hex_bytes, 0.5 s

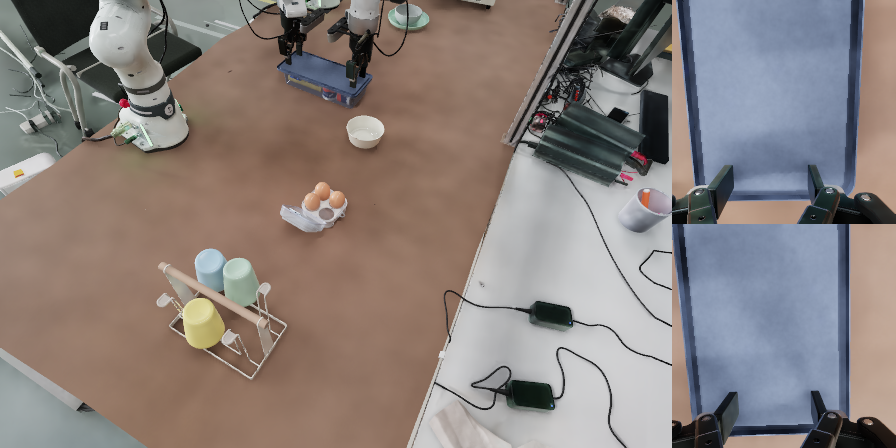R -117 762 1274, 1 100 -1, -49 0 -87, 65. L 106 762 1155, 1 100 0, 47 0 88, 65. Camera 848, 3 81 59, 100 -4 0

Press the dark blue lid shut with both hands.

7649AA56480080080042C75B9B0565803807803429
